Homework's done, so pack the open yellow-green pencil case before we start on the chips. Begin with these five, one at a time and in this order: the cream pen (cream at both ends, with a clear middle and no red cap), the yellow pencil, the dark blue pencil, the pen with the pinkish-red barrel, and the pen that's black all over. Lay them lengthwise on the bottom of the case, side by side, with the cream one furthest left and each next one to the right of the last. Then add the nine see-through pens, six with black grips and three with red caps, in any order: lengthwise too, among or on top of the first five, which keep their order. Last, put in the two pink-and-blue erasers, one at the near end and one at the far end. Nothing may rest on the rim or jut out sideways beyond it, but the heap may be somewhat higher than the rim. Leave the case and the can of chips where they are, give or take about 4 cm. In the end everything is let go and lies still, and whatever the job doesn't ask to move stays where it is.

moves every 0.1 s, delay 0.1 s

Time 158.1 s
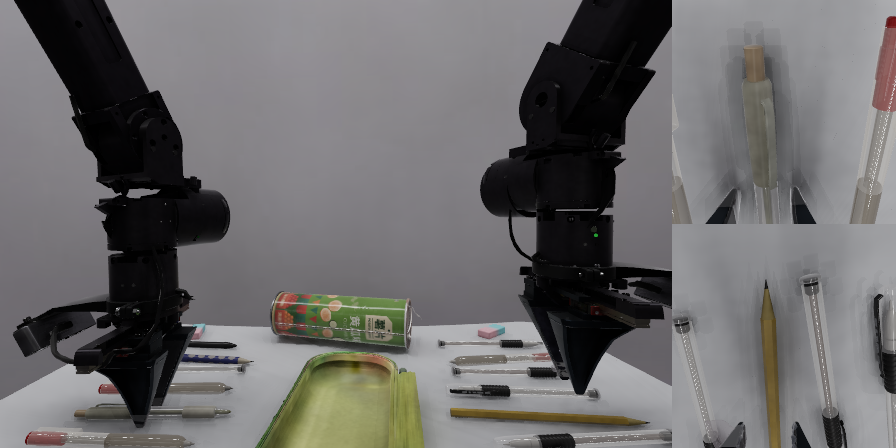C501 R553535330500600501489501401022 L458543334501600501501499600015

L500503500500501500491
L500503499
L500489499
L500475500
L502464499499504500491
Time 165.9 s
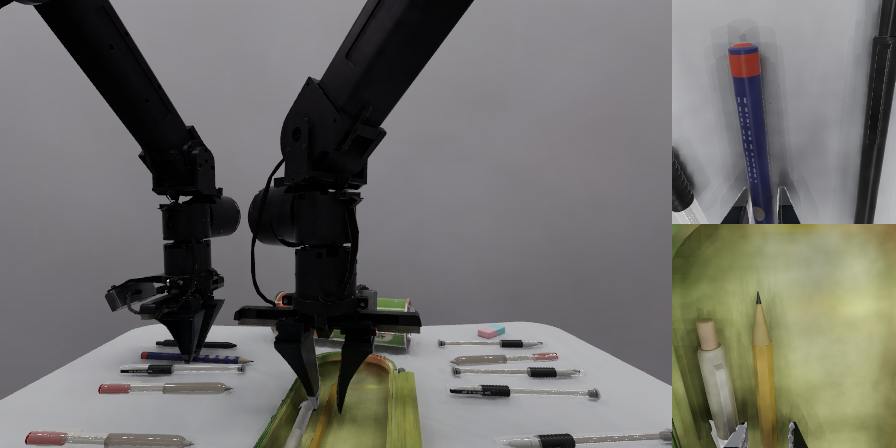C501 R498542333499600501599501483018 L455543367502600501518498598009

R501479500 L498505497499500501492
R503470499500503500505 L498490498499500501492
R504465499500506501505 L499476498499500501492
R517475493500517500507 L500465495499504501492
R529485488499527500500 L503457497501507500492
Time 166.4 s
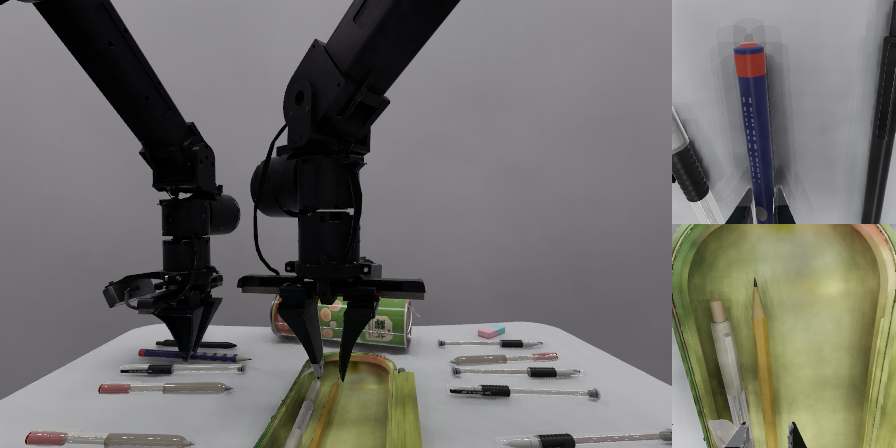C501 R500532332499600501597501476020 L454539365501600498518501598009

R544493483499535501500 L511467487502520500492
R551496481500539501500 L518480476501532501492
R554496479501541502500 L531490463500543501492
R553497479501542502500 L541494460501548500492
R553500480501542502500 L548494460502550500492
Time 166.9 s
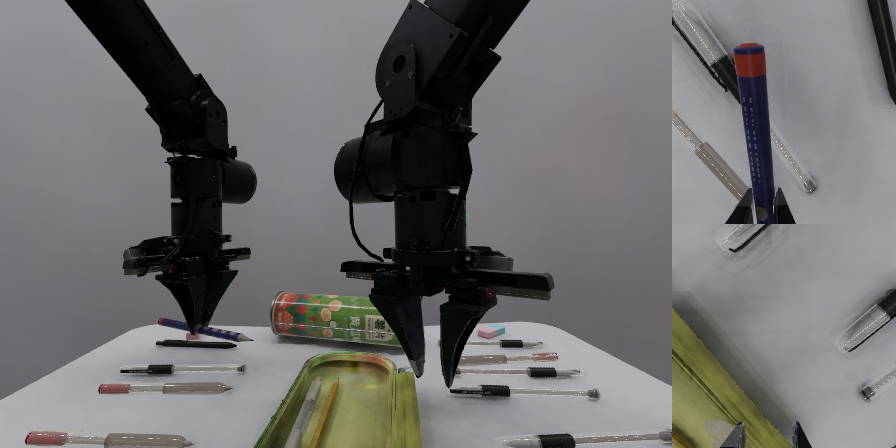C501 R526530321501600500568499426023 L465530352500600497562502578009

R553504479501541502500 L552495463503550499492
R547509481501538502500 L556496466503549499492
R540513484500535502500 L559498468503549499492
R527513490500526502500 L556500474503546500492
R517510494501518502500 L552504480502542500492
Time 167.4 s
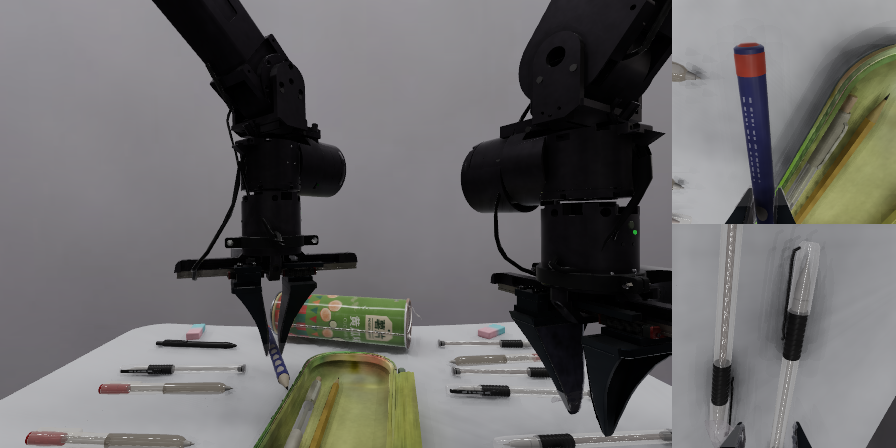C501 R548535312501600500518500402023 L492530334501600499599499513009

R506505498501509502500 L535504488501531501492
R501501500501504501500 L522503493501522501492
L510500498501511501492
L503498501501504500492
L500497502
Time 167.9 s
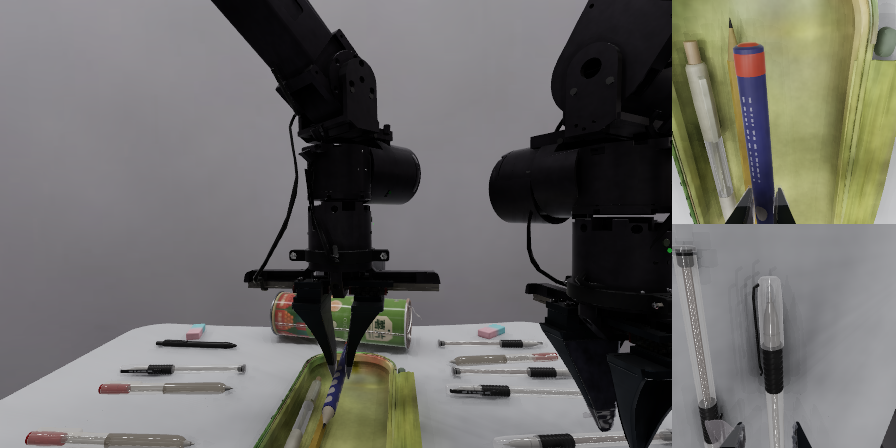C501 R549536312501600502511502401023 L502533330500600499598499483009

L500497502
L500497502
L500497502
L500497502
L500498501
L500498501
L501498501
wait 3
L501510500
L501521500
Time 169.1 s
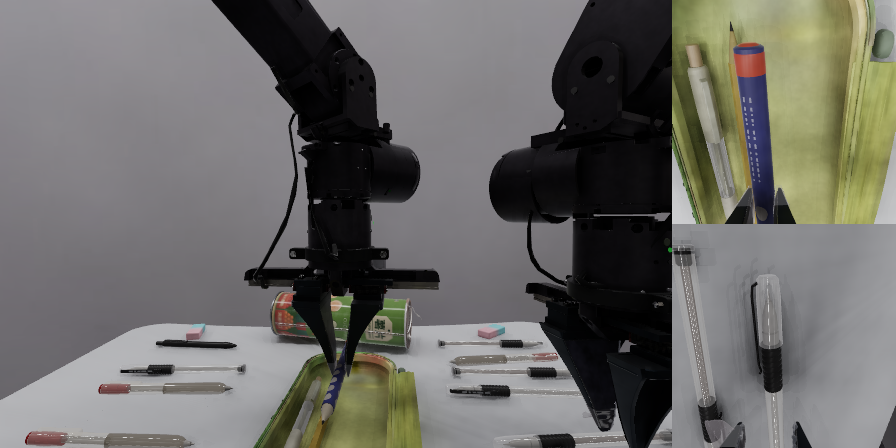C501 R549536312500600502510502401023 L502532330501600499598499482009

L501528501500501500506
L500530500
L500520500
L500512500
L500507500500500500514
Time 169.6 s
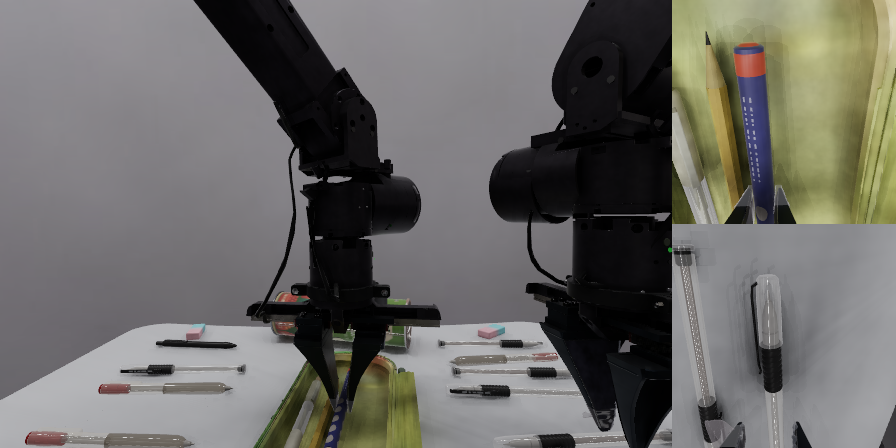C501 R549536312500600502510502401023 L503540330501600500598499481009

L499507499
L498506498
L498506498500500501494
L499506499500500501493
L499505499500500501495
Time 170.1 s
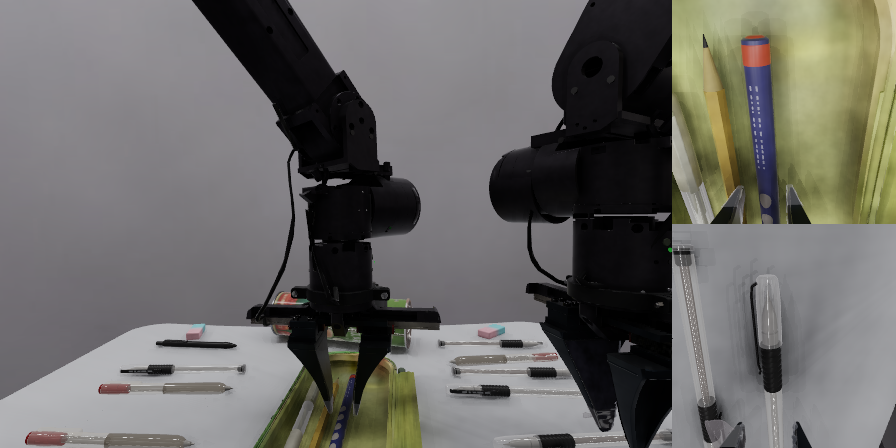C501 R549536312500600502510502401023 L502541330501600500598499481016

L499504498
L500502499
hold
L500490500
L500478500
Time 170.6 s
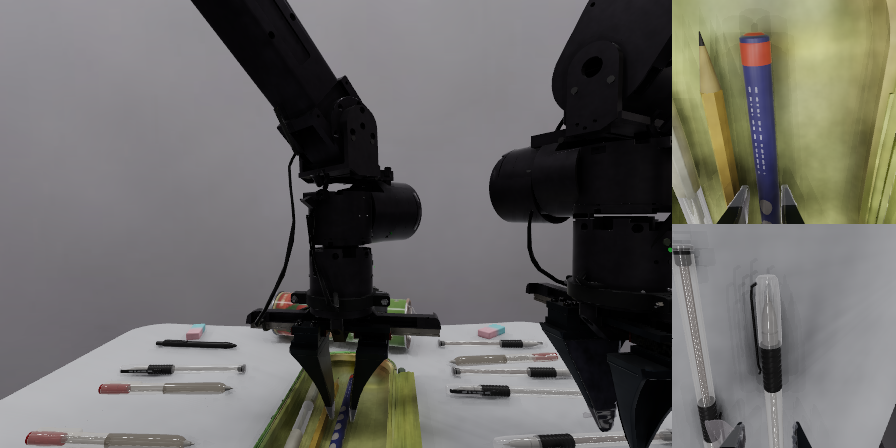C501 R549536312500600502510502401023 L502542330500600500598500481015

L497470499500495500507
L495466498500490499507
L480475492500473500507
L466485487499458500500
L449493481499445500500
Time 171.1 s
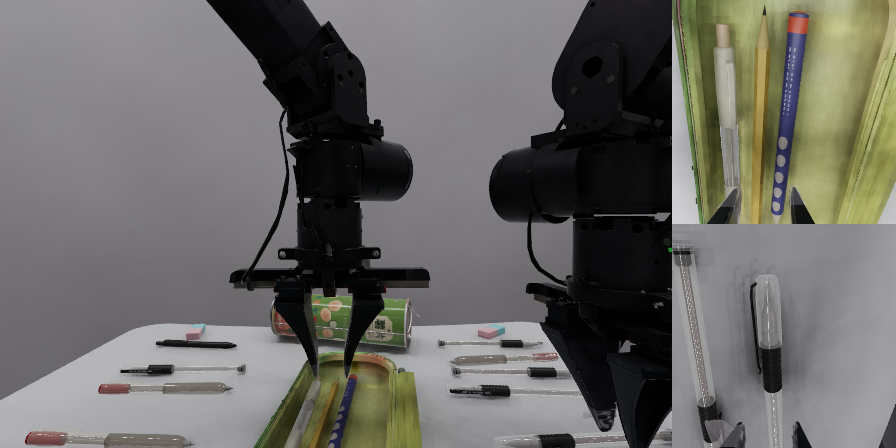C501 R549536312500600502510502401023 L496531327499600499600501508024

L441496480500437499500
L438499478501434498500
L439503478501434498500
L447509480501439498500
L454513483501443498500
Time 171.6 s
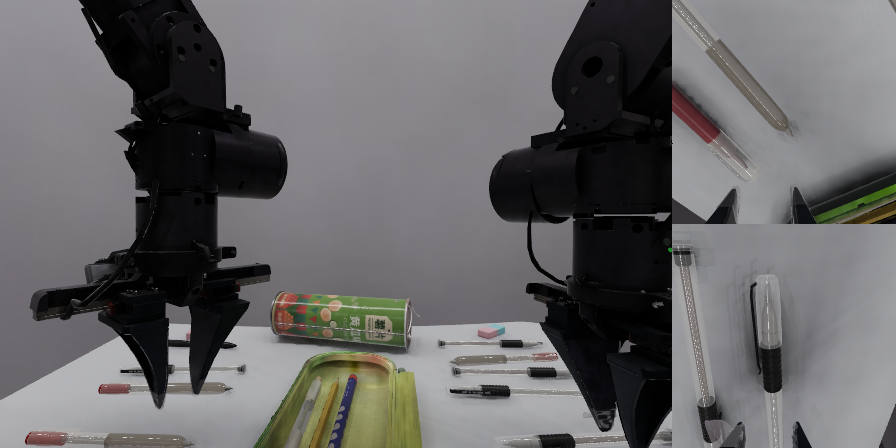C501 R549536312500600502510502401023 L466532316499600499550501587024

L469512489501458498500
L481509493501470498500
L493504498501484498500
L499501499500493498500
hold
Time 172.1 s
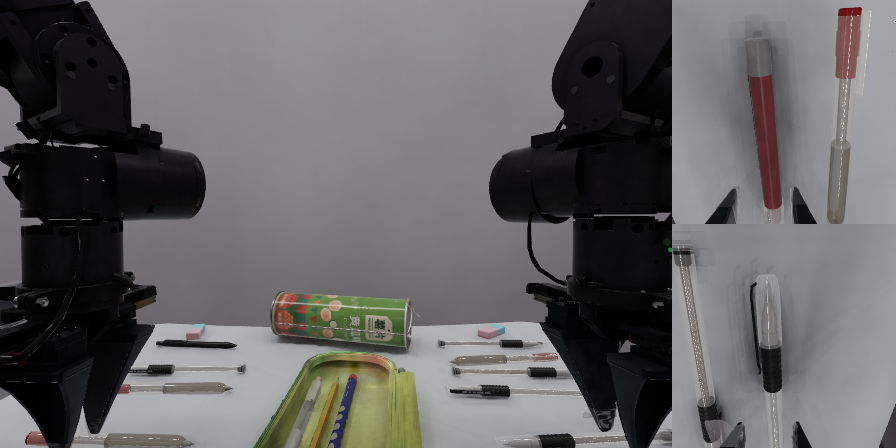C501 R549536312500600502510502401023 L456536313499600501510499600024

hold
hold
hold
hold
hold
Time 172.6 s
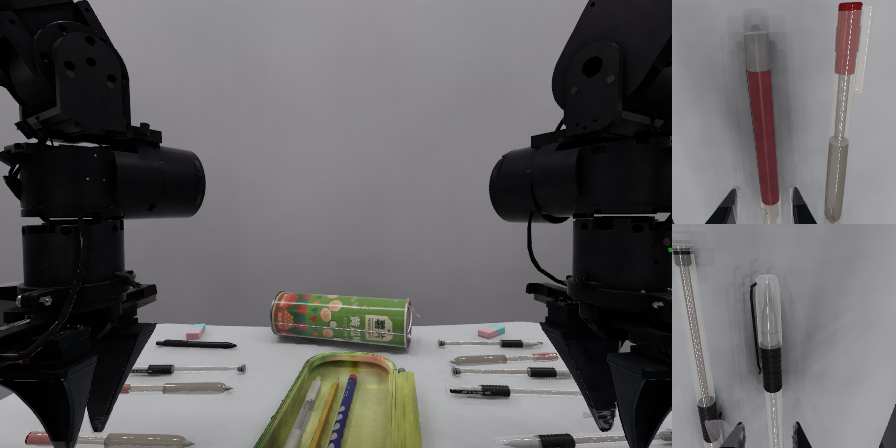C501 R549536312500600502510502401023 L457536313501600501509499600024

hold
L499508500
L499517499
L500520500
L501519502
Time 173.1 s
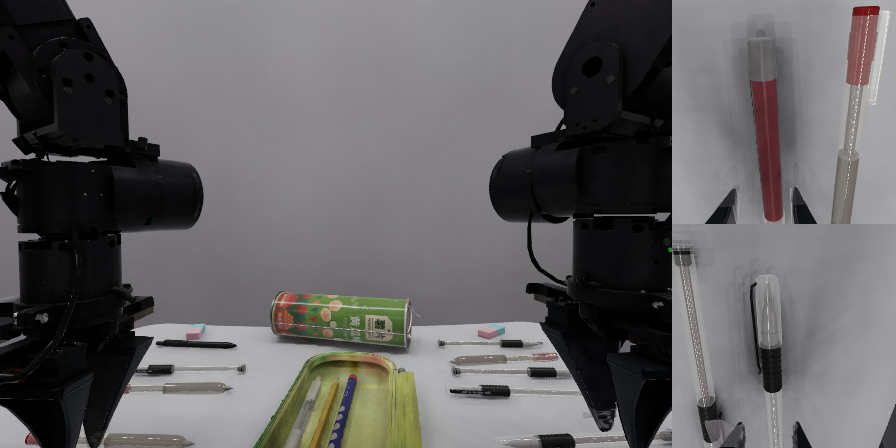C501 R549536312500600502510502401023 L456540312500600499509500600024

L502512503
L501507501
L501503501500500499482
L500502500499500500482
L500502500499500500490
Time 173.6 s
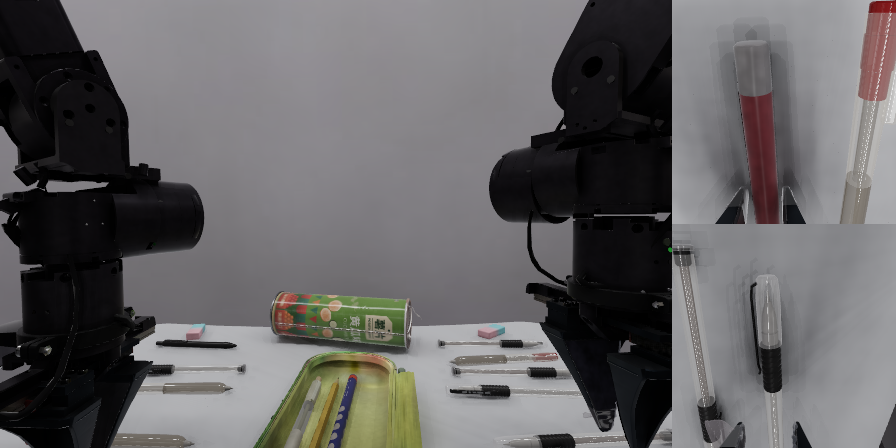C501 R549536312500600502510502401023 L457543313501600500508500600012

L500502500500500500495
L500487500500500500495
L500473500500500500495
L503463501500505500490
L505463501499510501490
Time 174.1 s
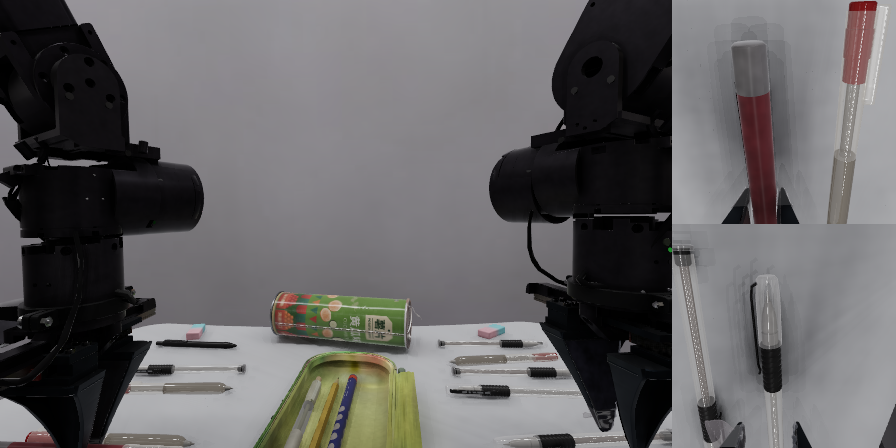C501 R549536312500600502510502401023 L457535314502600501509499600011

L520474504499527501490
L532485507499542502490
L551494514500555501490
L561498518501561502490
L567501521501565501490
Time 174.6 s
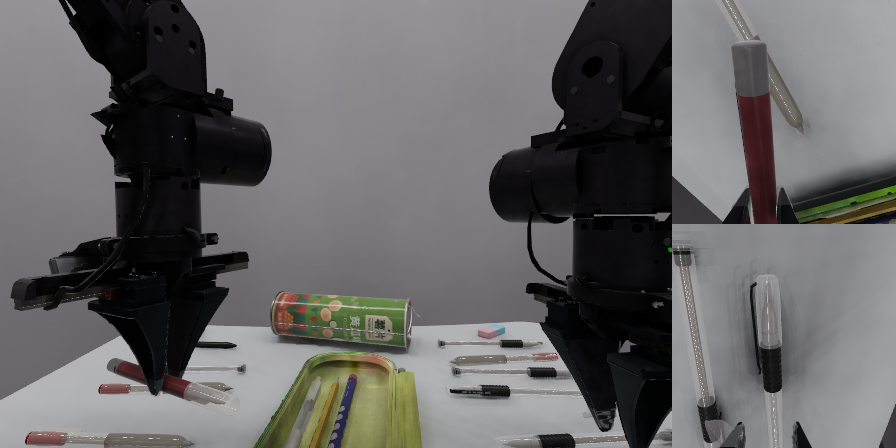C501 R549536312500600502510502401023 L476528319502600499567499574011

L567502521501566502490
L557504519501561502490
L549505515502557502490
L532505511501542502490
L521504508501530502490
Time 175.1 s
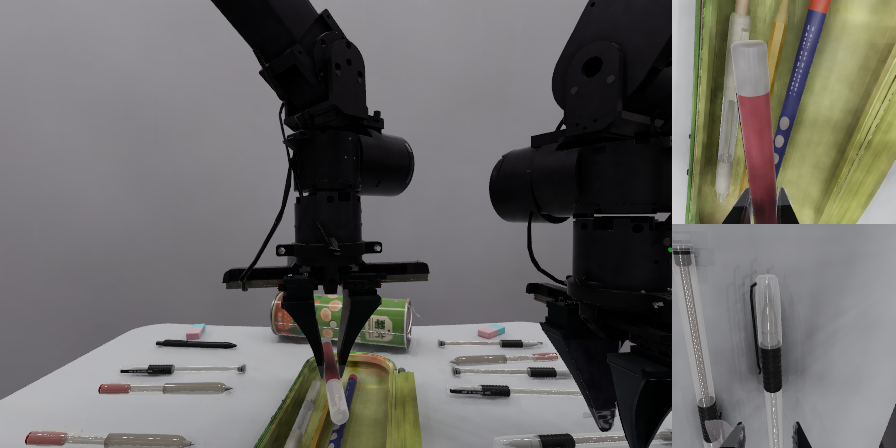C501 R549536312500600502510502401023 L503532326501600499600499496011

L508501504501516501490
L503499502501507501490
L501498502
L500498502
L500498501
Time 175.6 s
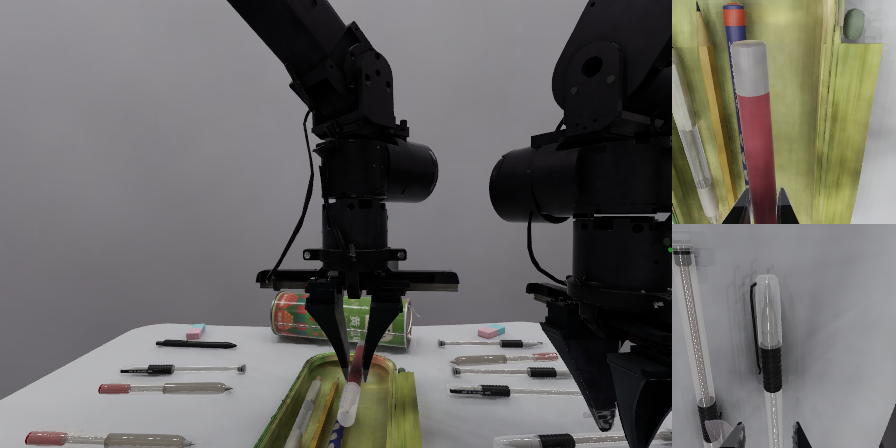C501 R549536312500600502510502401023 L505532327500600498599499483011

hold
hold
hold
hold
hold
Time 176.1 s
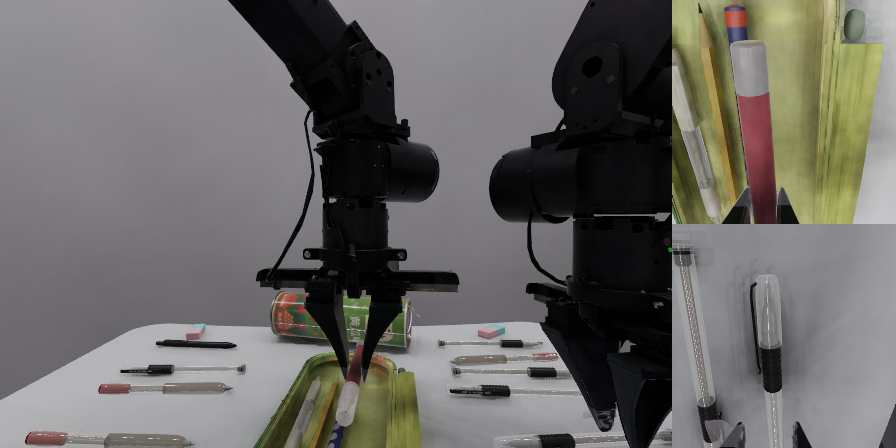C501 R549536312500600502510502401023 L505532327500600499598500482011

L501510501
L501522501500501499490
L501528501501501499507
L500528501
L501517502
L501509502
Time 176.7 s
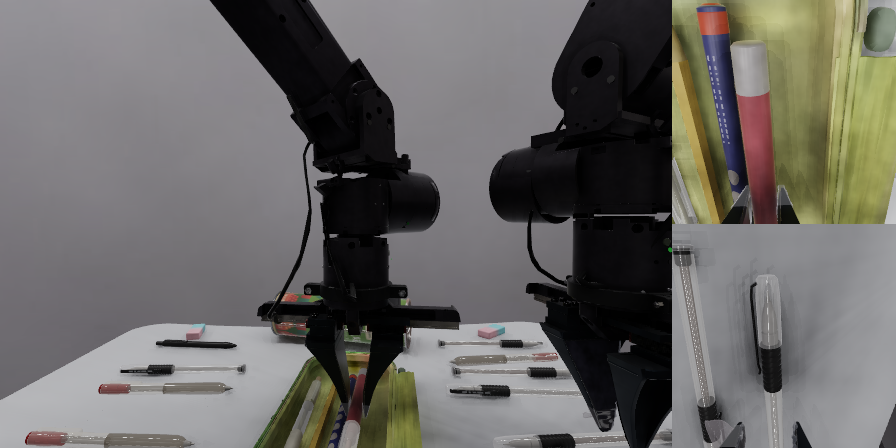C501 R549536312500600502510502401023 L506541327500600500598500481012

L499504502500500500514
L499504501
L499503501
L500502501500500500494
L500502501500500500493
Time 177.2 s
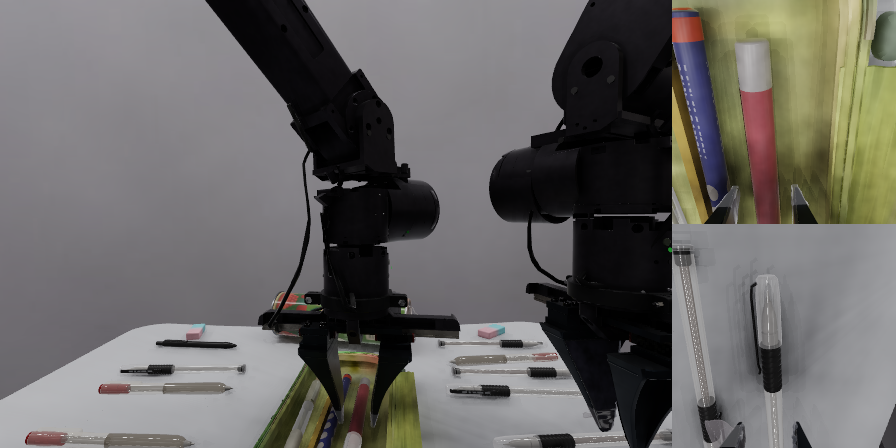C501 R549536312500600502510502401023 L506542327500600500598500481023

L499502501500499500495
hold
hold
hold
L500488499
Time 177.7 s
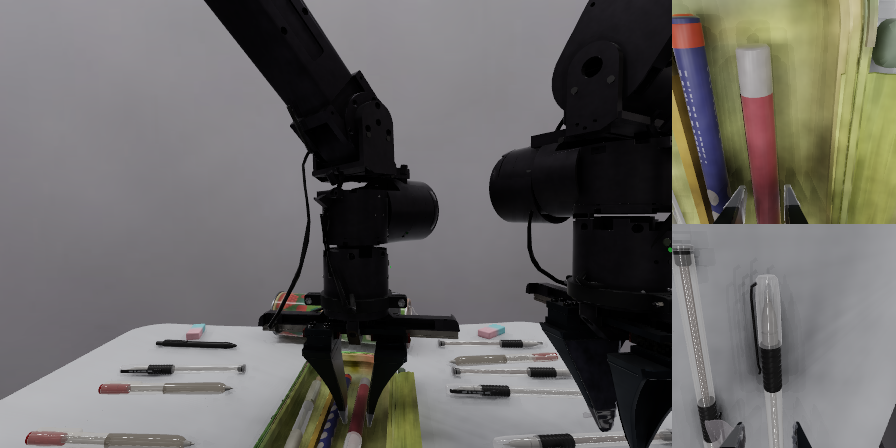C501 R549536312500600502510502401023 L506542328501600500598499481018

L500475499
L496466501500497500500
L494462503500494499500
L477473508500483500500
L463483513499473500500
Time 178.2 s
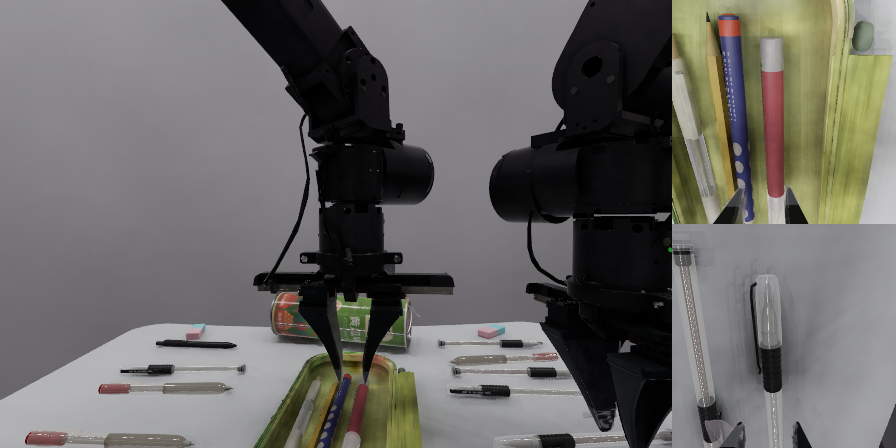C501 R549536312500600502510502401023 L503531329501600500599499489018

L446492523499463500500
L439496530500459499500
L440497537500458498500
L445496541501458498500
L452497544501459498500
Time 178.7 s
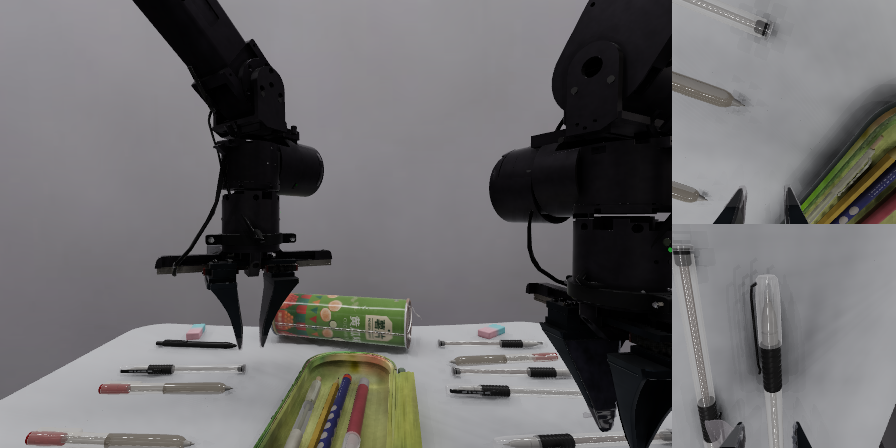C501 R549536312500600502510502401023 L474529344499600500587501549018

L456497547500458498500
L460502549499458498500
L462506550498458498500
L470511547498461499500
L478514542498464499500
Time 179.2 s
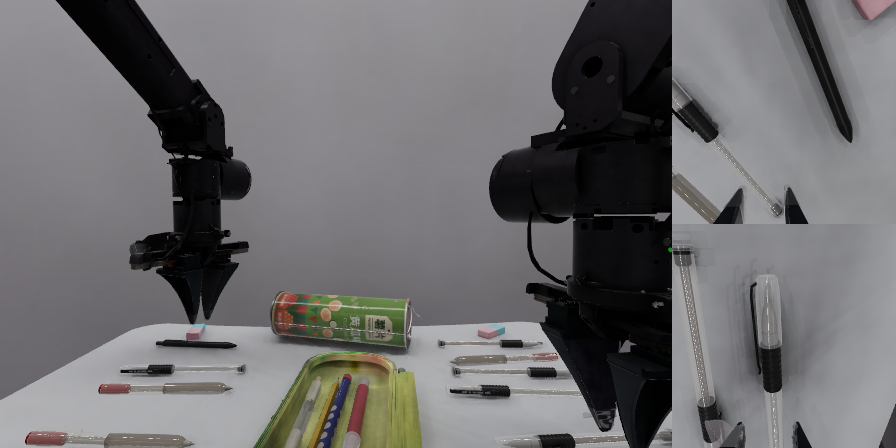C501 R549536312500600502510502401023 L455531370500600502539498592018

L488513528498474499500
L493510518498481499500
L498504507498490499500
L500501501499496499500
L501499498
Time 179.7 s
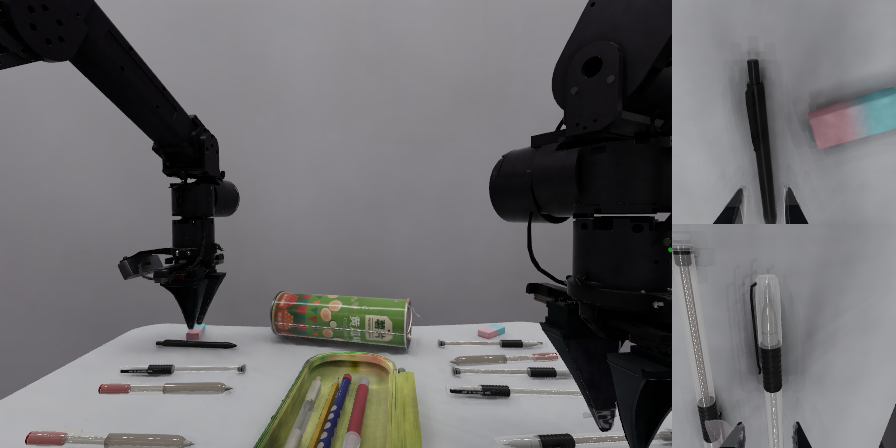C501 R549536312500600502510502401023 L451536379500600500514500599018

L502499498
L502499499
L502498499
L502497500
L501498500
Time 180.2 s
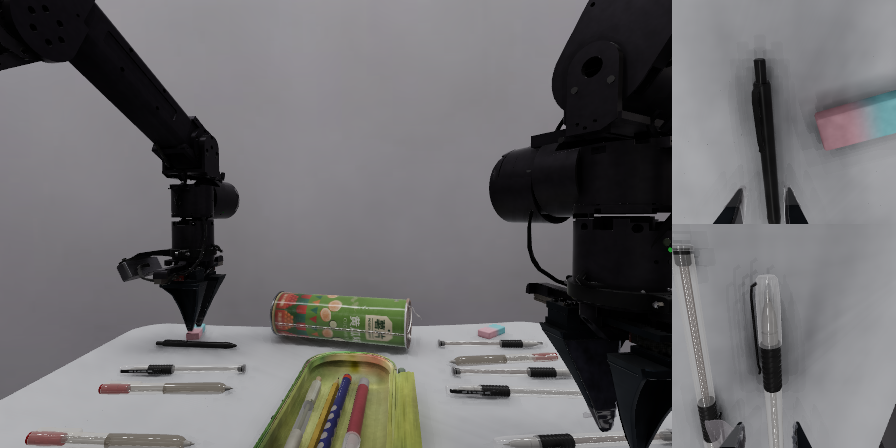C501 R549536312500600502510502401023 L451536379500600500514500599018

L501498500
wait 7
L500509500500500500506
L500519500500500500506
L500524501
L500527500
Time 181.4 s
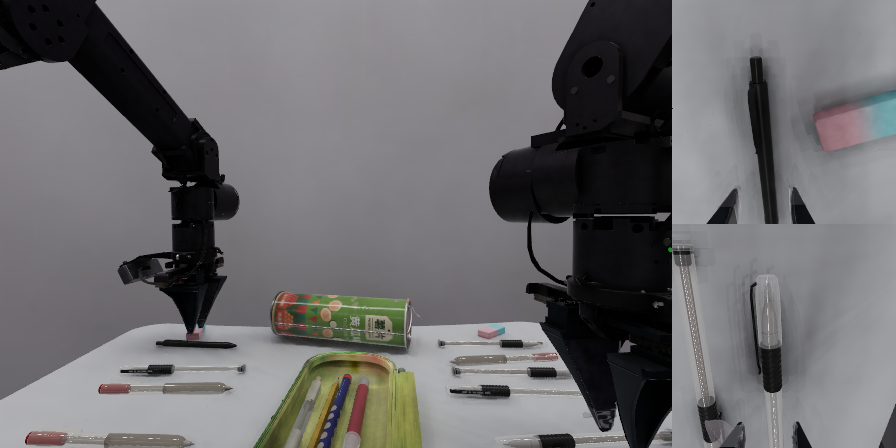C501 R549536312500600502510502401023 L452539379501600501514499599023

L500521499
L500513499
L499508499500500500476
L499507499499499500476
L499506499499500500488
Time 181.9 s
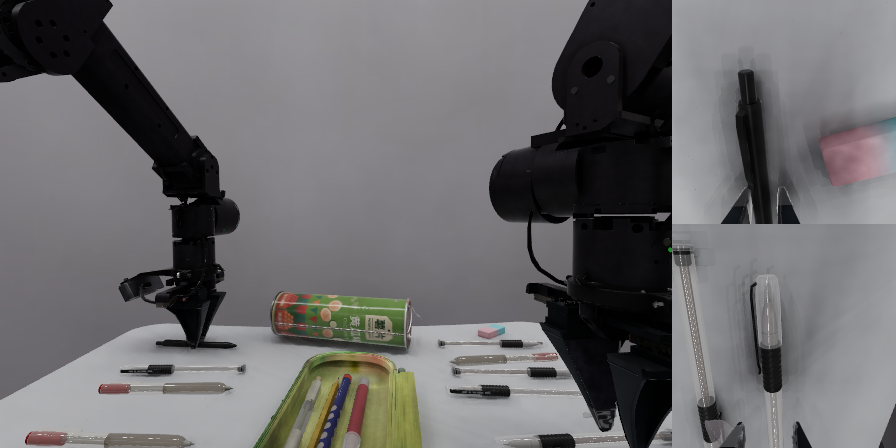C501 R549536312500600502510502401023 L452543380501600501514498599008

L499506497499500500493
L499492498499500500493
L499477498499500500493
L500467495499503500493
L502461494500506500493
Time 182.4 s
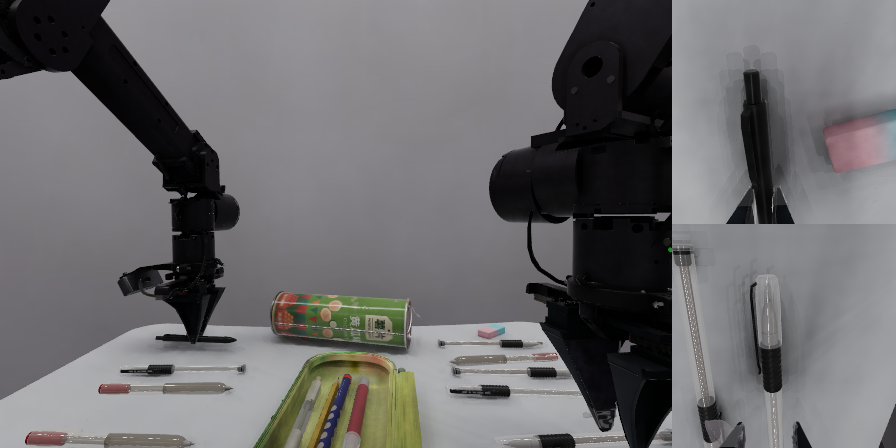C501 R549536312500600502510502401023 L452537379501600500514500599008

L508473480500517500493
L515485466500528501493
L527495452500537501493
L534498448501541500493
L541499448502543500493
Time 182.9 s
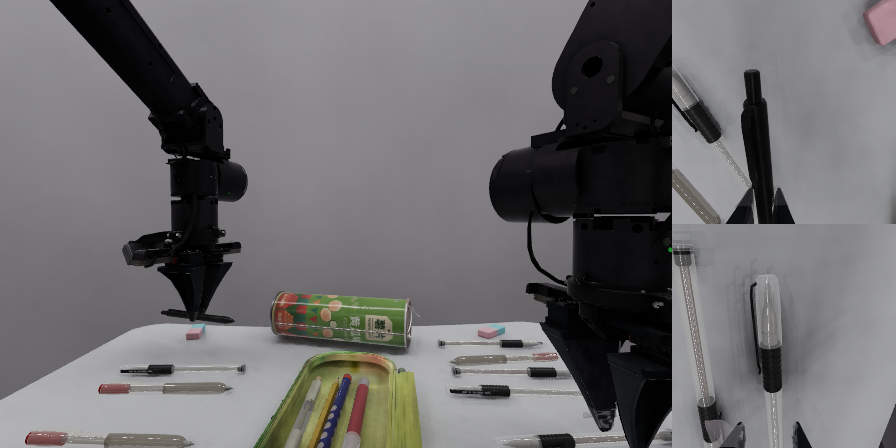C501 R549536312500600502510502401023 L460529360501600498553502585008

L545499452503543500493
L550500456503543500493
L554500458502543500493
L559502462502542501493
L562503464502542501493
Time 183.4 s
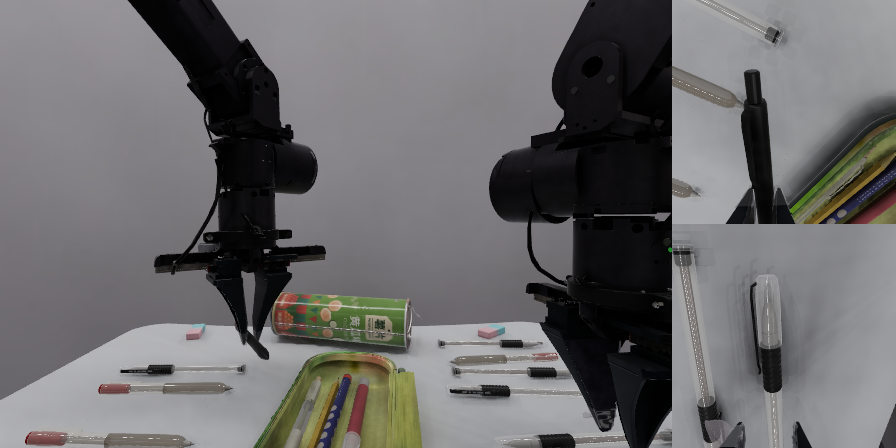C501 R549536312500600502510502401023 L485528337502600499594499533008

L559506472502539501493
L552510476501536502493
L536510486500526502493
L523508492500518502493
L509505497500509502493
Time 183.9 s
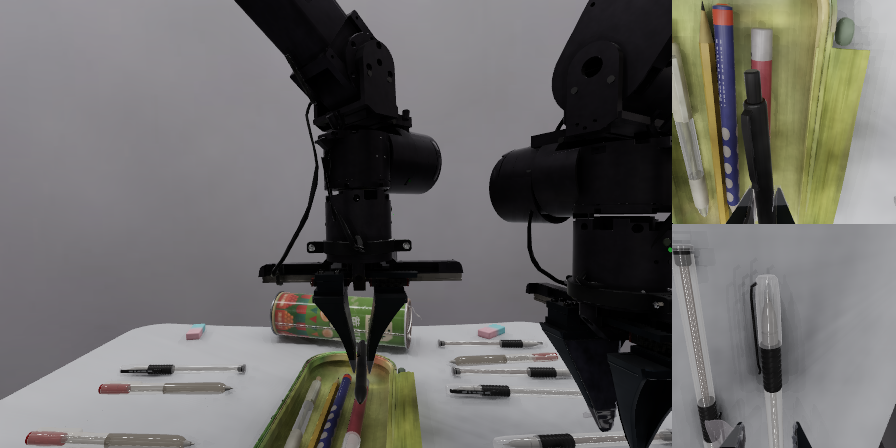C501 R549536312500600502510502401023 L508531327502600499599498485008

L501504500501504502493
L498503501
L498503502
L498503501
L499503501
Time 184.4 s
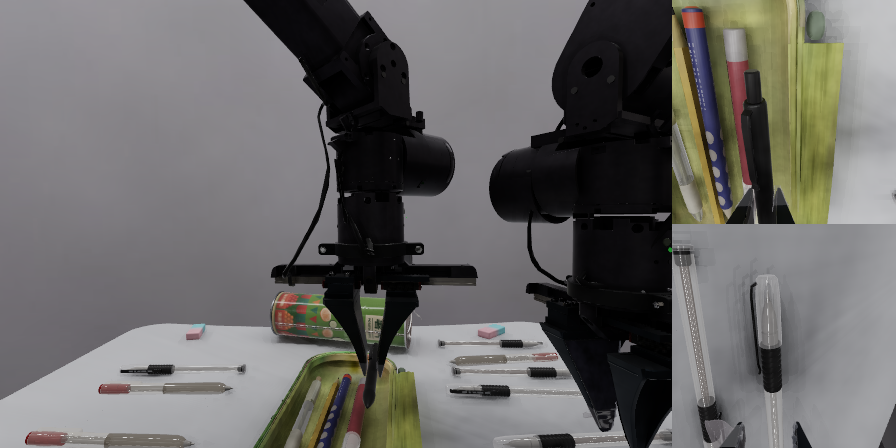C501 R549536312500600502510502401023 L509531327501600499598499482008

L499503501
L499502500
hold
hold
R500508500 L501511501
R500516500 L501522501
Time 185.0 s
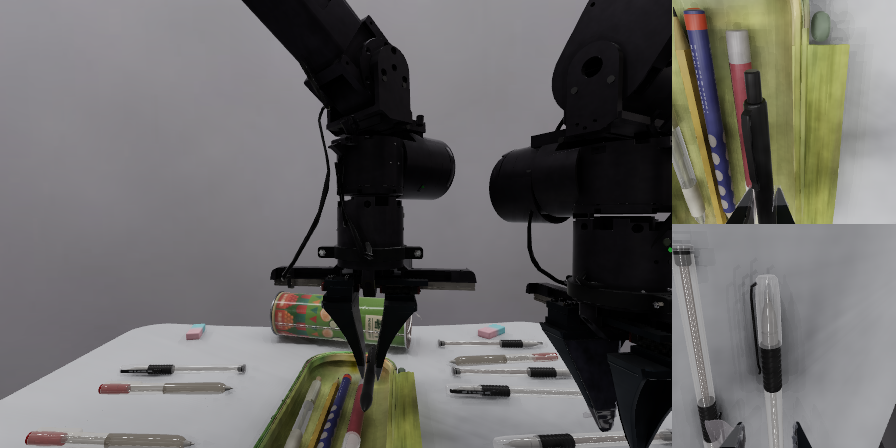C501 R549536312500600502510502401023 L509532327500600500598500481008

R500520500 L500527500499500499506
R499519502 L500525500
R499512502 L502515501
R499507502 L502508500
R500503502 L501503500500500499514
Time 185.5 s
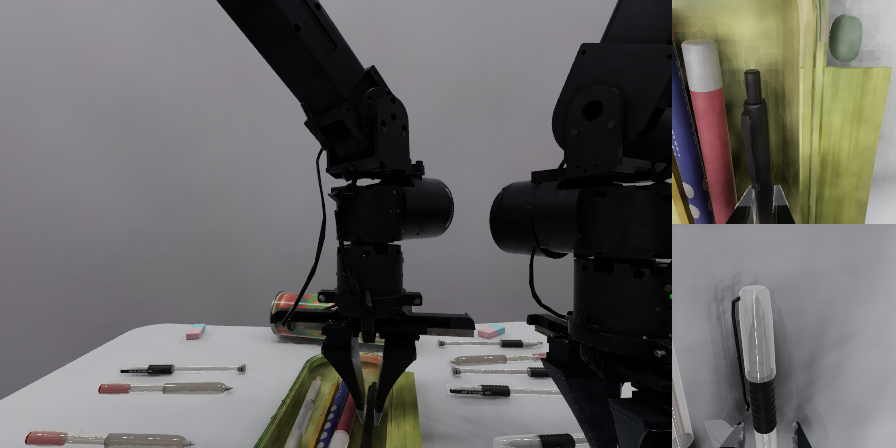C501 R549543311500600502510502401023 L509542327500600500598500481008

R500502501
R500502501499500500477
R500502501499500500477 L501501499499500500494
R500502502501500501489 L501490499499500500495
R499502503501500501491 L500478499
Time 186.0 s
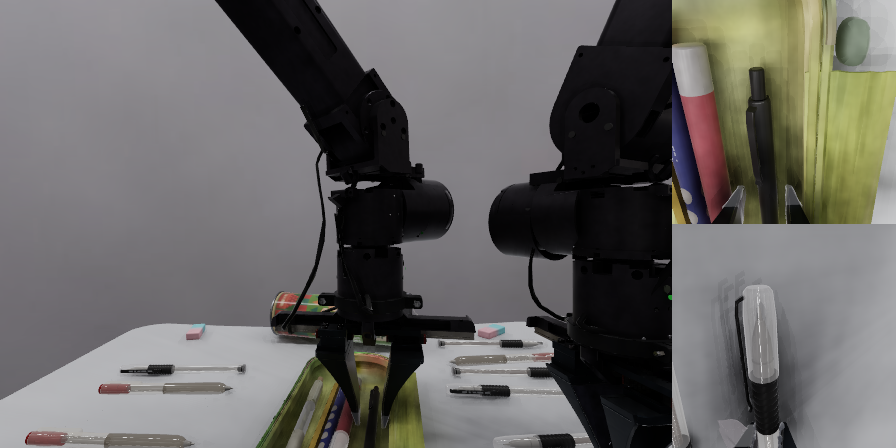C501 R549543311500600500510500401010 L509542327500600500598500481016

R499488503501500501491 L497470499499496500506
R499474502501500501491 L496466499500492499506
R497465502500497500491 L482476498500478499506
R496465500499494499491 L470485497499466499500
R487476503499484499491 L454493497499455499500
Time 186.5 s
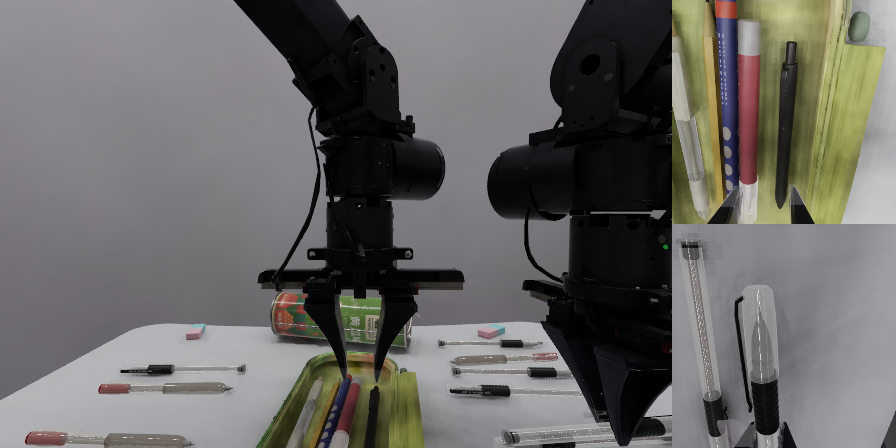C501 R548532313499600502513502401010 L502531326500600499600500502024

R478486506499474499491 L446496498500450499500
R465495513500466499491 L442497497501447498500
R457499516500462499491 L443497498501446498500
R453501519500460499491 L443500498501446498500
R453501519500459498491 L443503498501447498500
